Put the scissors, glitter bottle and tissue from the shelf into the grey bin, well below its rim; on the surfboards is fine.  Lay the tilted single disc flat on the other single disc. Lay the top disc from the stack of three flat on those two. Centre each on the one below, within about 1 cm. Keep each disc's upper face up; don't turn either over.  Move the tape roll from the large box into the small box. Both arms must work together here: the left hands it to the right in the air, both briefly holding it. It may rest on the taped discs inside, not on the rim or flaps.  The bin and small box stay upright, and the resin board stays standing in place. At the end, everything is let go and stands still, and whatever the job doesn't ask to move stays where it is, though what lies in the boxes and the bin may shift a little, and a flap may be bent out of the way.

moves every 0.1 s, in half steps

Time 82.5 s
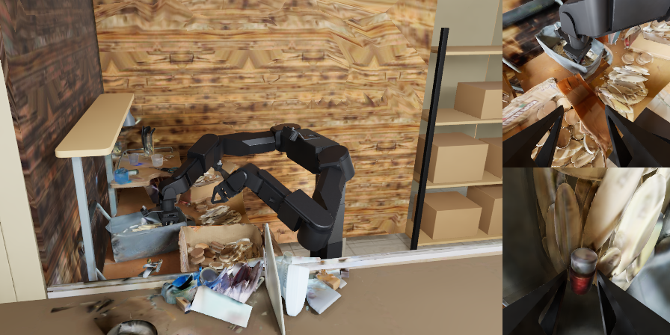C520 R417708650495600498456500590044e457633712 L469664629438571534548501588063e555653563

hold
R499496497
R499496497
R499496497
R499450497
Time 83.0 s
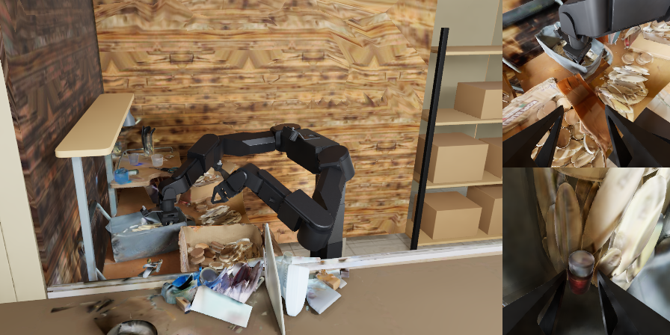C520 R417708650496600498456500590045e457631712 L469664629438571534548501588063e555653563

R499402497
R494362504492502514500
R499356513488502523500
R513374532486498522500
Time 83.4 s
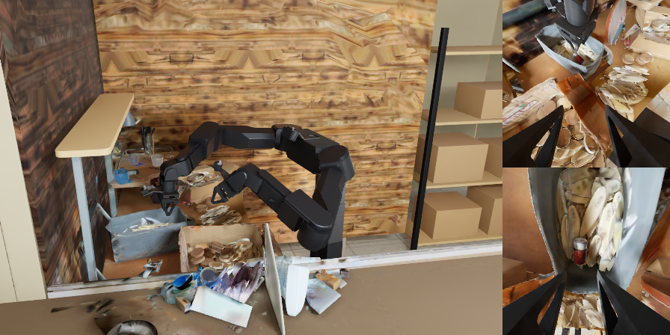C520 R417686652487599496459498591045e457618718 L469664629438571534548501588063e555653563

R517380531485498524500
R521378537486502522500
R520378545486506522500
R515398572488514519540
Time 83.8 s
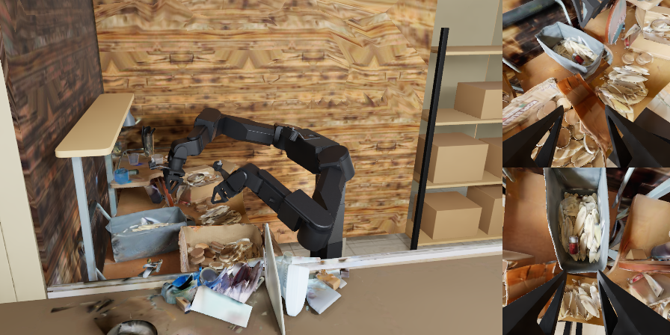C520 R419666661471595491465498594052e458607733 L469664629438571534548501588063e555653563

R511416592491522511540e508468597
R509448591494524504538
R506466577495522502518
R508474573496520498507
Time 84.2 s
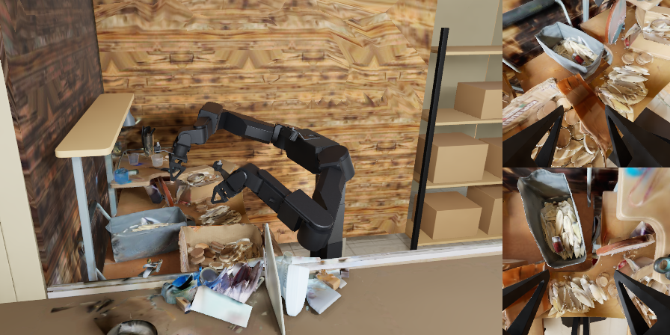C520 R420659677467594495482499598096e459603746 L469664629438571534548501588063e555653563

R504474547496512498500
R500476552496516498500
R501480564496522498500
R500478582498524499500
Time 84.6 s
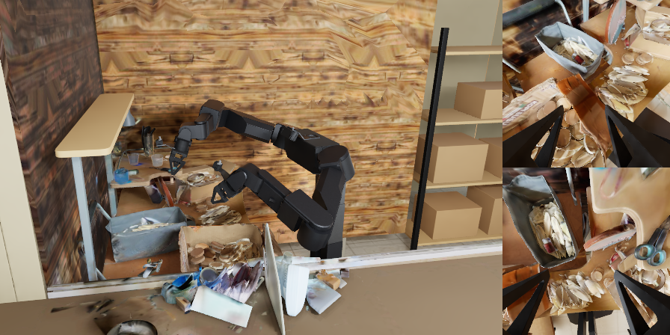C520 R420656688468595498495500600096e460602753 L469664629438571534548501588063e555653563

R498482560498516499500
R501482555498514499500
R502486566499518497500
R499484584499524497500
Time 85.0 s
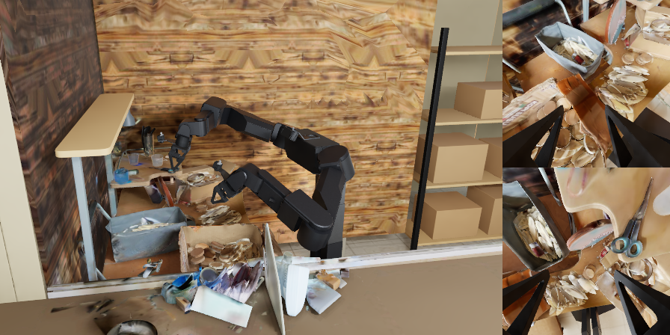C520 R420655700470595503507499600096e462600760 L469664629438571534548501588063e555653563

R497484558496518498500
R495492552498510499500
R492500564498508499500e519494552
R489500567497508501500
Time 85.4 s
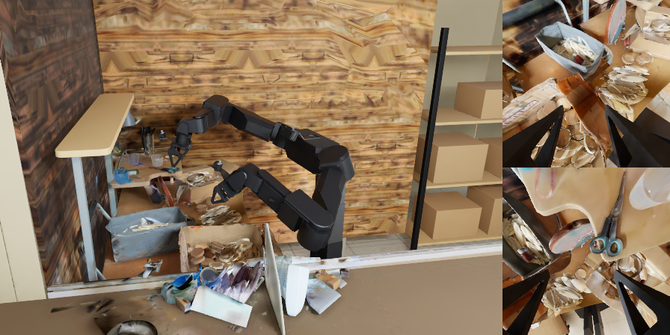C520 R420656709472596505514499599096e464600767 L469664629438571534548501588063e555653563

R481504564497506503500
R480516561
R485516555
R488526538
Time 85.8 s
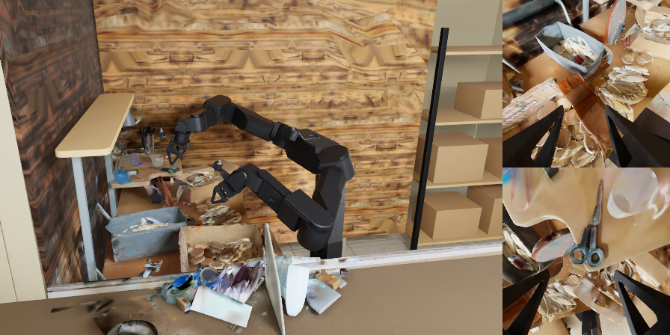C520 R416658720471596505517500599096e467602776 L469664629438571534548501587063e555653563

R488538519
R489548515
R489540515
R490524509
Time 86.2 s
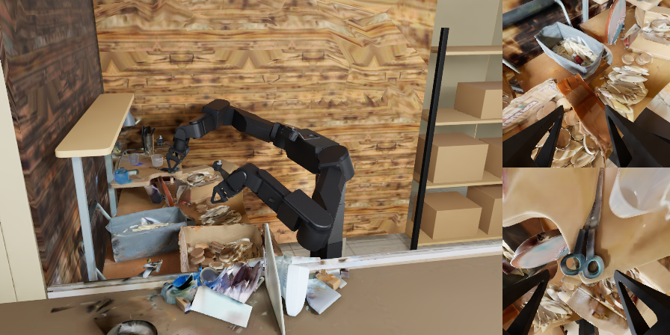C520 R414666722472596506516499599096e465607777 L469664629438571534549501587063e555653563

R491512507
R492512509
R492510509
R492512509
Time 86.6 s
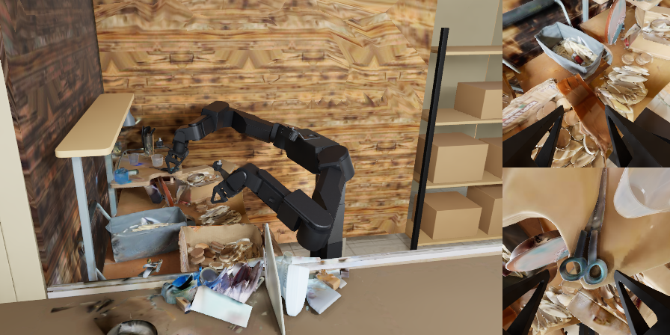C520 R414669722472596506516499599096e464609777 L469664629438571534549501587063e555653563

R491514511
R491514511
R493514512
R495514513
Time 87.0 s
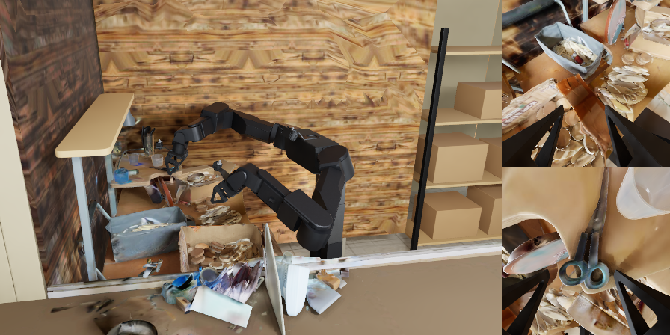C520 R413670722471596505516500599096e464610777 L469664629438571534549501587063e555653563

R496514514
R497512512
R497512512
R497512512
R497512512
R497512512
R497512512
R497512512
R497512512501502498460
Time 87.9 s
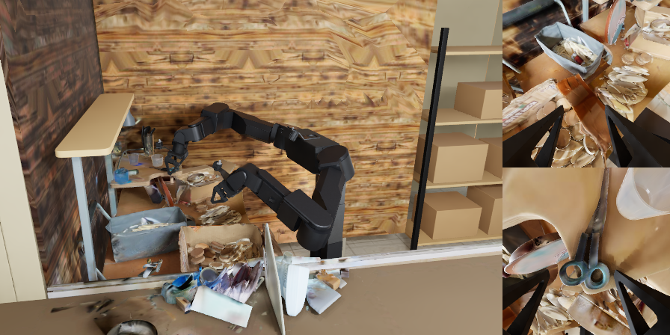C520 R412670722471595504516500599090e464611777 L469664629438571534549501587063e555653563

R497510512501502498460
R500508511499502497460
R501508509499502497460
R498508510500502500460
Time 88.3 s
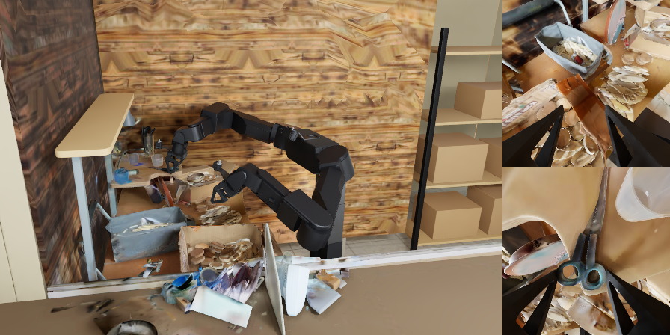C520 R412670722470595505516500599071e464610777 L469664630438571534549501587063e555653563

R498508510500502500460
R501510509
R501508509
R502506510
R502506510
R500500500500500500490
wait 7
R509458489
R519416475
R516408448498488504490
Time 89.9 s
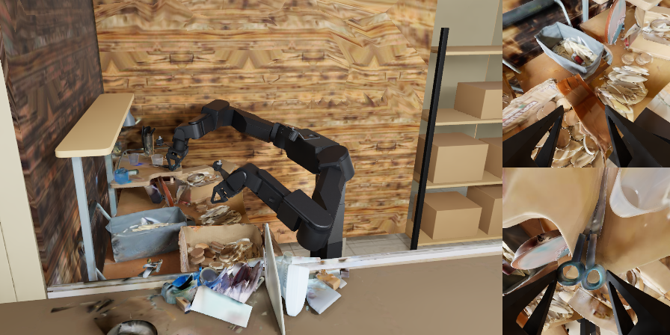C520 R414663720472596505516499599071e465606775 L469664630438571534549501587063e555653563

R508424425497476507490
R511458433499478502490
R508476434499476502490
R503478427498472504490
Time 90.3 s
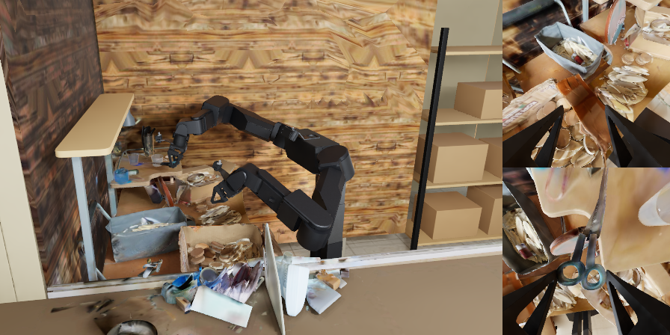C520 R416658709470596501500499600071e465601769 L469664629438571534549501587063e555653563

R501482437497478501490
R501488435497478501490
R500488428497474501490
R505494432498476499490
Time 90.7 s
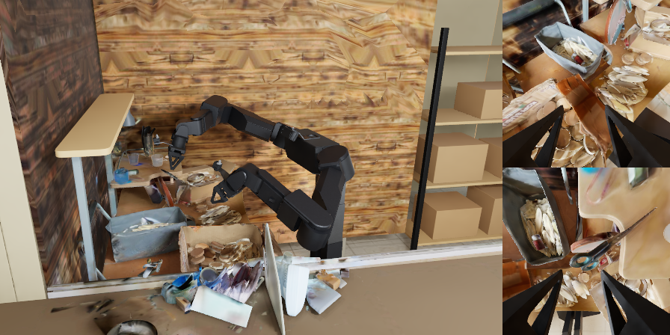C520 R417656695470595495480499598046e463600762 L469664629438571534549501587063e555653563

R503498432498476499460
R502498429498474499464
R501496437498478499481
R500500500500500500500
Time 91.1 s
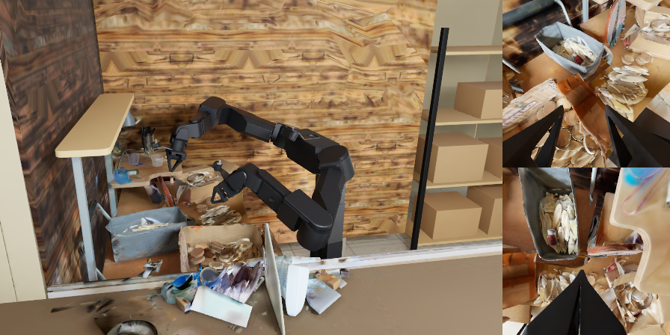C520 R417657683472595490465499594000e461600755 L469664629438571534548501587063e555653563

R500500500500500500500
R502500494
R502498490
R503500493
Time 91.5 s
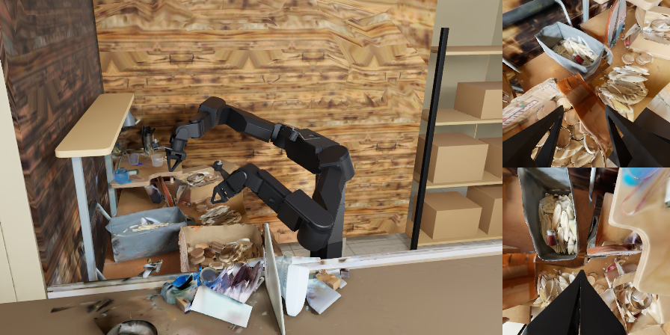C520 R417657684472595490465499594000e461600756 L469664629438571534548501588063e555653563

R503498493
R500496522500492500540 L485506524502498501469
R496494550500484500540 L472514551501498503469
R493492567498490499540 L472518566501502503481
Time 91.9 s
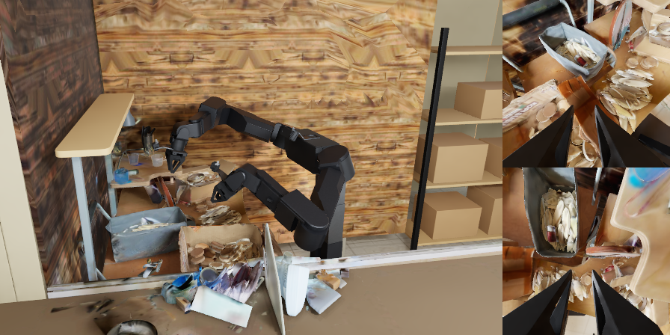C520 R417658688474596488457499590036e462601760 L466665632436570531545501589031e551654565

R488486578498492499526 L473518573504504502500
R492478570499484502513 L470518565503500503500
R492476564498488504505 L473520563
R492482566499490502500 L474522565502500501500
